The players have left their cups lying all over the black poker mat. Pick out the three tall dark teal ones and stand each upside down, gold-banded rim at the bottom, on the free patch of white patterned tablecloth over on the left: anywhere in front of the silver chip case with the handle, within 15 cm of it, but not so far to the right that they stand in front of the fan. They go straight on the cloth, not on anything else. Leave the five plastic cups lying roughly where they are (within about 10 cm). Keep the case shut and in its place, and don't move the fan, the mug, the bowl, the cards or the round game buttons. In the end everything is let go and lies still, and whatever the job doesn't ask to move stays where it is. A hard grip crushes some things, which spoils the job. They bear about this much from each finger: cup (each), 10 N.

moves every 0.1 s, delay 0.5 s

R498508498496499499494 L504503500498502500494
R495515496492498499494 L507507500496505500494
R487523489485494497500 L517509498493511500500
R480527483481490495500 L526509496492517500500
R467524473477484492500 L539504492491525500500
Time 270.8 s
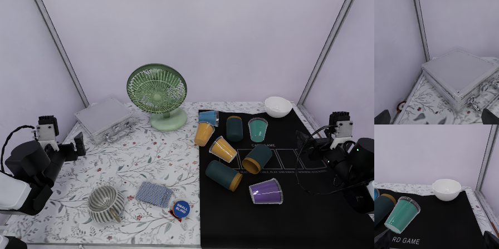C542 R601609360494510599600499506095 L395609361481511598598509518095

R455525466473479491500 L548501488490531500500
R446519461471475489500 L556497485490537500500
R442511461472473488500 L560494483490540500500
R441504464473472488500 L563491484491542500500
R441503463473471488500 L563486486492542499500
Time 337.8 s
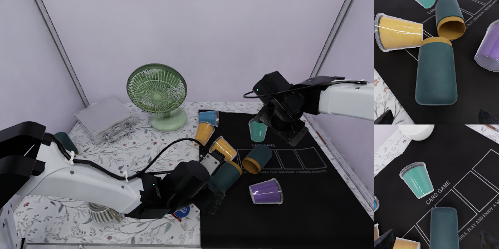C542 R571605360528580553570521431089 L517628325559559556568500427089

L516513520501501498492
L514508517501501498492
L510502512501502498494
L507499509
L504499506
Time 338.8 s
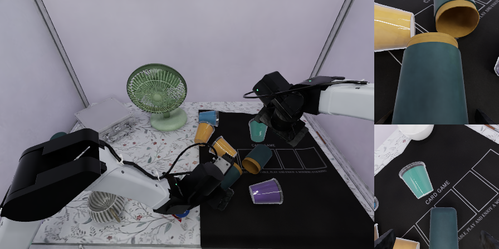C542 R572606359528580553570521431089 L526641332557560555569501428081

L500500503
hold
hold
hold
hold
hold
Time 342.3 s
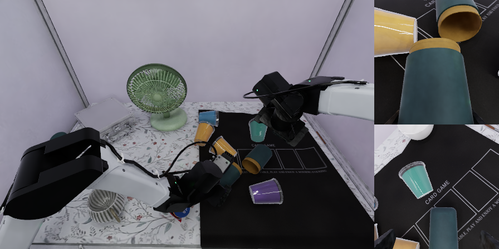C542 R572606359528580553570521431089 L527641334558559556569501427066

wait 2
L499500498500500501500
L499500498
L496496497499500503500
L494491498499500503500
L490480496498500504500
L485469495498500505500
L480452495498501505500
L479437496
L472431497500503502500
L465433498499505504500
R499501499501501500500 L450449502496509510500
R498501498501502501500 L438464505494511515500
R493506492502504501500 L425479509492514520500
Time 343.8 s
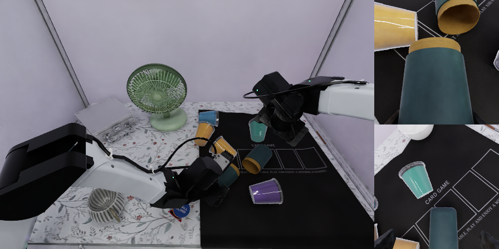C542 R572606359528580553570521431089 L523637332555565552567502426066

R488511486503505501500 L417488510490516523500
R476521473502504501500 L412493510489517525500
R470531463501504499500 L412494510488518525500
R469534460501502498500 L415488511489519524500
R471533462501502497500 L419481513490520521500
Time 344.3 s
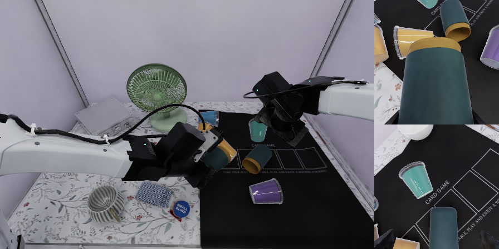C542 R572606359528580553569521431089 L510615333554571545561503421066

R480527470501501497500 L419478514490521521500
R486521478501501496500 L418480513490521522500
R497513487501501496500 L418485513488521523500
R503508494502502496500 L418493512486521525500
R507505496502502496500 L415498512485520527500
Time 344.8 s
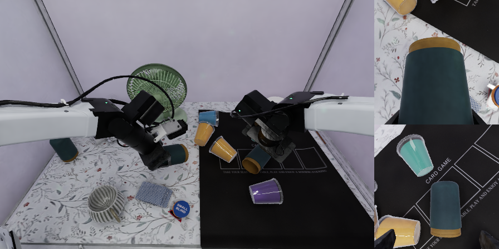C542 R559613349526581552569523431089 L477615342534590526548507413066

R507505497502501496500 L413497513485519528500
R507505496501501496500 L413496516488517530500
R507505496501501496500 L414495518489515531500
R506504497501500497500 L421501517491512534500
R503502498 L426504516492509536500
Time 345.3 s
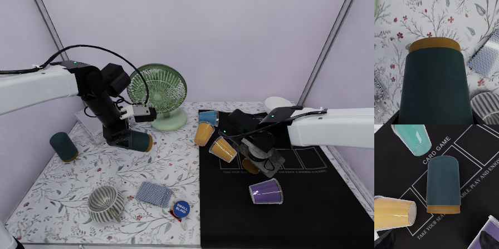C542 R553618343525582552569522431089 L447608353515598511531506405066

L438511510494508538500
R499498501 L446515507495506539500
R498498501 L456516503495506536500
R499498501 L463519499494505533500
L472519496493504526500
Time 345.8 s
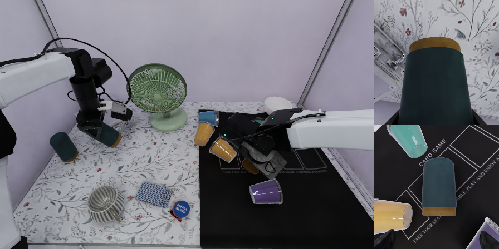C542 R555620342528581552569520431089 L419609364485599501516504401066

L481515494494504521500
L487506495496503515500
L491500496498502511500
L492497496499501509500
L493497496498501508500
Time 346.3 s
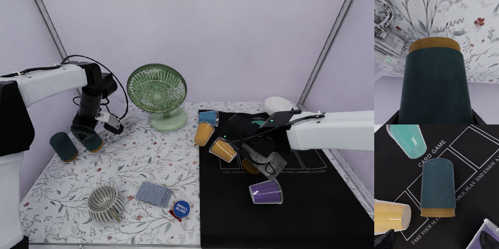C542 R555620342529580552569520431089 L404617368452588497509502400066

L493498495498501508500
L493498495498501507500
L494498494498501507500
L495498495498501505500
L497498495498500503500
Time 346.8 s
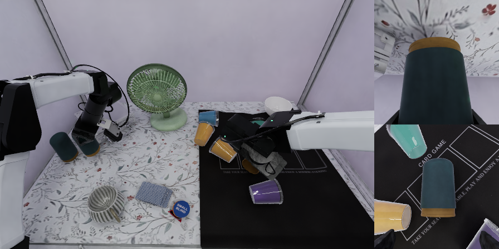C542 R555620342529580552569520431089 L402621367444583496507500400066

L498499497
L499499497
hold
hold
hold
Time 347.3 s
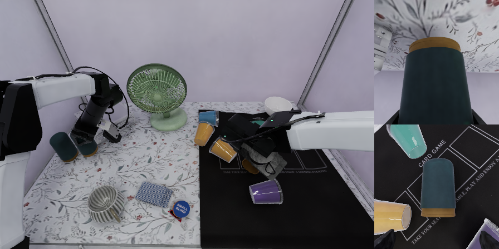C542 R555620342529580553569520431089 L400620367439579496506500400066

hold
hold
R500501500499500500493 L500501502
R500502501498499499493 L500502503501501500500
R501506503496499498495 L499506504
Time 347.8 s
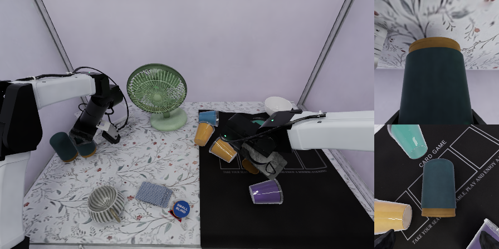C542 R555620342528580553569521431089 L400620366438579495506499400066

R502510506494498497500 L497509505
R503517513492498496500 L495514505
R503524519490497494500 L494517506502500501500
R506533525489498494500 L494518504
R506537528490498495500 L493518504
R507539528492499498500 L494514504501500501500
R507539528494499499500 L495510505
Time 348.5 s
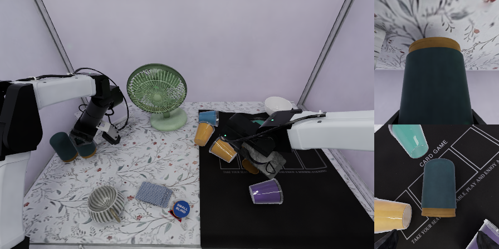C542 R555620342528580552571519432083 L400621366438578495506498400066

R507536523496500500500 L495505506
R506534519 L495503506
R505527513498500501500 L495501505
R505524508 L495501504
R504520503497500500500 L495501504
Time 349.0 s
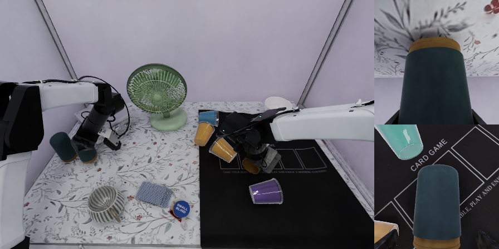C542 R559630351535583543572506431083 L399627365437578494506497400066

R504518499496500499500 L495501504
R503517497496500499500 L495500504
R503515497496501499500 L496500503
R503514497497501500500 L498500501
R503514497496501500500
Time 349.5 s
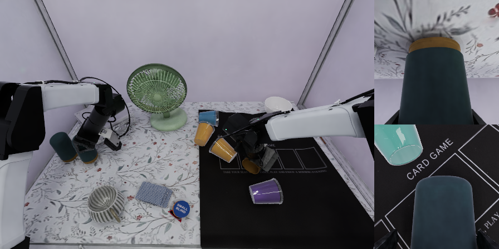C542 R562638357535583543572505431083 L399628365437578494506497400066

R503512497497501500500
R502508497
R501504498
hold
hold
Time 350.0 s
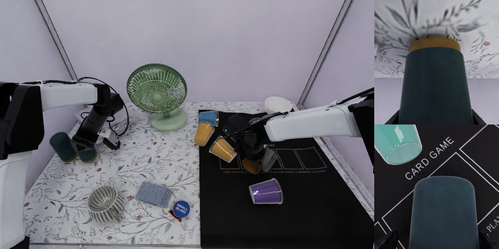C542 R562640357535584542572504431083 L398628366437578495506499400066

hold
hold
hold
hold
R500499500500500500483 L501499500500500500523
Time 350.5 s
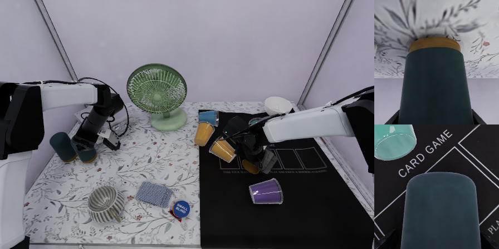C542 R562642357535585540572503431083 L398628366437578495506499400066

R500499500500500500483 L501499500500500500523
R500499500500500500489 L501499500500500499516
hold
hold
hold
hold
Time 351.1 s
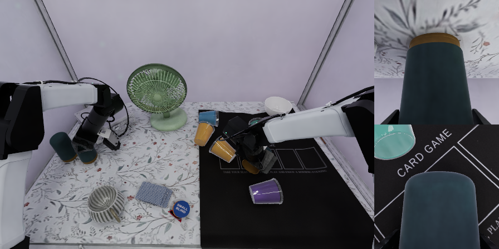C542 R563642356535585540572502431072 L398628366437577495506499400081

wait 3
R501499499 L501498498
R502498497499500499500 L502497497499500500500
R503492496498500498500 L505493495498499500500
R504486494497500498500 L508488494497499500500
R506472492498500498500 L516482495497499496500
R507459489498500498500 L524478498499499493500
R506439488501500500500 L533476499500499485500
R504424490505500502500 L538475499500500479500
R497419491508496505500 L541472500500500471500
R492421490510492507500 L543468500501500465500
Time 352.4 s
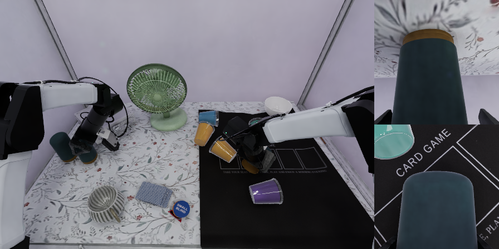C542 R563642356536585538572501431067 L398627365436577493506495400089

R479433491510484509500 L545464498502502461500
R468444494511477510500 L547462495502504459500
R457459497510470511500 L548464492501506458500
R448471499510464512500 L551466491500507457500
R444481498510461512500 L556469489500509457500
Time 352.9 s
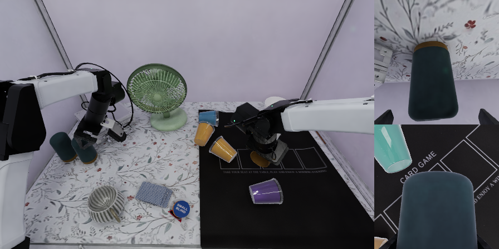C542 R566624351535585540572503431067 L408620366452587492505494400089

R440484499510459512500 L559470488500511456500
R438482499512458514500 L561468488500511456500
R436478500513457515500 L561467487500512455500
R436476499514457517500 L560468487500512455500
R434473498514456517500 L560468486500512454500
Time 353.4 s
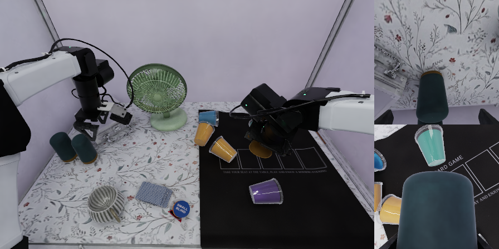C542 R556608348512583554586518453067 L423609364493600493497493400089

R434472497515456518500 L559467486500511454500
R434471496515456518500 L559466487500511453500
R436472495515456519500 L559464488501511454500
R437474494514456518500 L559464487501511454500
R439479494513456518500 L554467487500510459500
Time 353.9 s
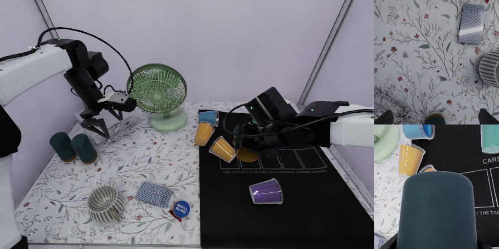C542 R541608346478580556595530495067 L441601359536593488481495402089

R441480493513457517500 L551469486500510462500
R442474495514457519500 L541474488500508470500
R441465497515457521500 L533480490499507475500
R440460498516457523500 L522485494499504482500
R443462497515458523500 L516488497499503486500
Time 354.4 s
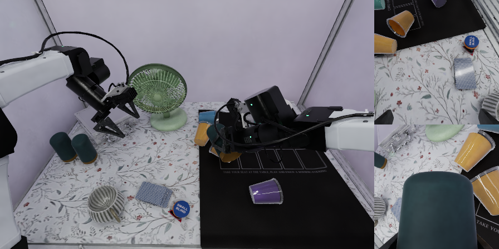C542 R522606342443570543581543540067 L457595354570568479470501405089

R448466497514462521500 L512492498499501489500
R453469498512465519500 L510494499499501491500
R461470500511472517500 L509495499499501492500
R468472499509477515500 L509493499499501492500
R478476497507484512500 L508493499499501493500
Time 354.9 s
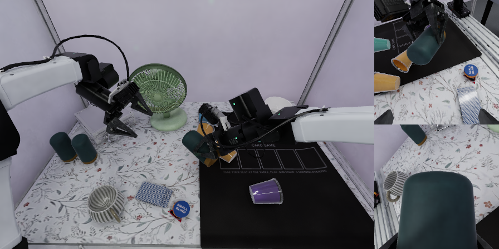C542 R508608340423562517554549568067 L468590350582551472463509407089

R484478497506488510500 L506495499499500495500
R489479497505491508500 L504498500499500497500
R491479498505493508500
R492480499504494507500
R492481499504494507500
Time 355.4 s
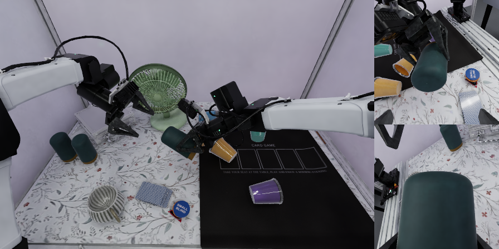C542 R492605342413549493520548586067 L469589349584546472463511408089

R492480499504494507500
R493482499504495507500
R496488499502497505500
R498494499501498503500
R498496501
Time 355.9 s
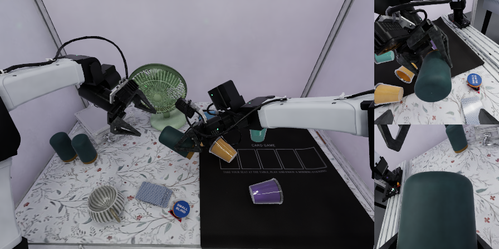C542 R491604342413548490516547587067 L471588349586542471463512408089

R498497501
R499498502
R499499502
R500500502
hold
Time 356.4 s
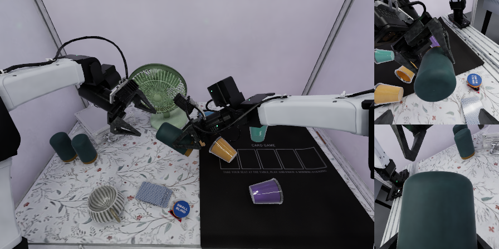C542 R489600342411543487509546588067 L471588349586542471463512408089

hold
hold
L500501501498499501500
L501501501496498502500
L504501502490495503500
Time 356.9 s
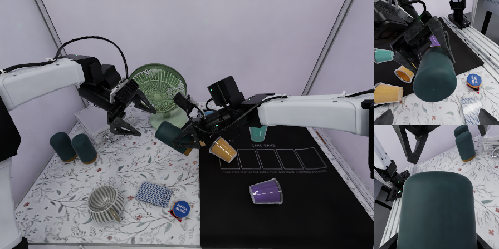C542 R489599342410542487508545589067 L471588349586542471463512408089

L507501502486493504500
L514503503483491504500
L519505504481490504500
L525508501483491503500
L528511498484492502500
L528511494489494501500
L527507492494496500500
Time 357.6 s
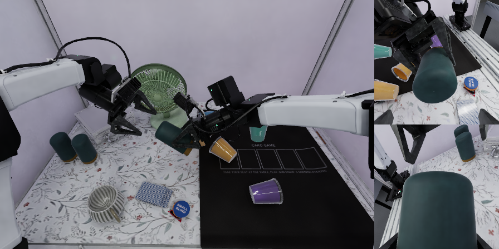C542 R489599342410542487508545589067 L472588349586542471467502406089

L521501493499498499491
L516495493502499498491
L509490496504499497494
L504489497505499497500
L501489499505499497500
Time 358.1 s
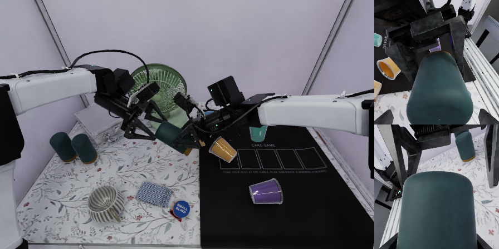C542 R489599342410542487508545589067 L481594347585542468475479405089

L500489499505500498500
L499489499505500498500
L499489499505500498500
L499489499505500498500
L499490499505500498500
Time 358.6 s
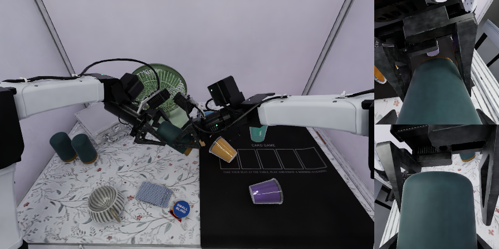C542 R489599342410542487508545589067 L486597344585541467476474406080

L499493499504500499500
hold
L500503500
L500505501
L500504501
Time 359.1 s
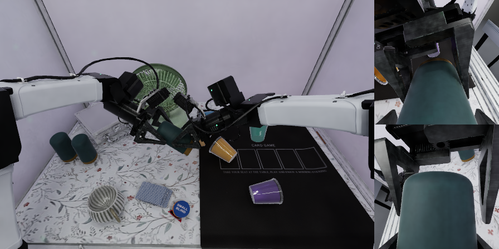C542 R489599342410542488509545589067 L486595344586540468476476406080

L501503501
L501503501
L501502500
L500502501
L500502501
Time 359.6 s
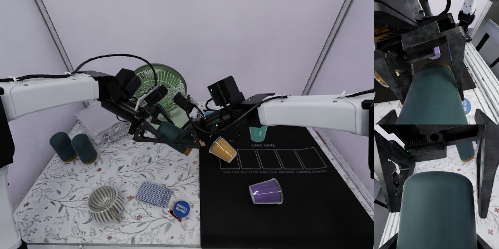C542 R489599342410542488509545589067 L486593344586540470476479405080

L500502501
hold
hold
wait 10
L500499500500500499484
L500499500500500499484
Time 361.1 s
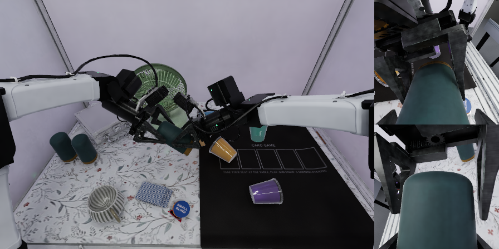C542 R489599342410542488509545589067 L486594344586541470476479405080

L500499500500500499489
L500498499
hold
hold
hold
hold
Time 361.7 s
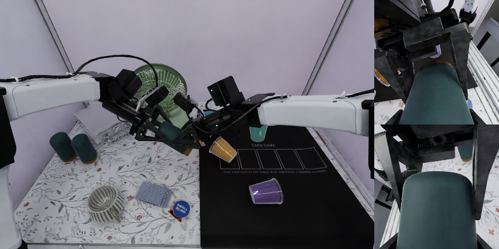C542 R489599342410542487508545589067 L486594345586541470477480405066

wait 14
R500500501500500500522
R500500500500500500522
R500500500500500500515
L499502501
L499503501
L499503501
R500499498 L498503500
R501499497 L498503500501500503500
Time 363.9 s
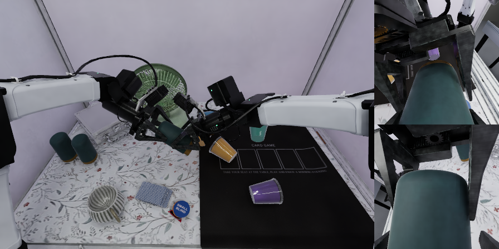C542 R489599342410543488509544589088 L486593344587539469475479405066

R508498496499498500500 L492502498500501503500
R515497495 L487500497499502504500
R526494495499497500500 L476498500500501507500
R536491495 L467497505501501510500
R542485500 L454499513503499516500
R542481501502500501500 L446502519504497521500
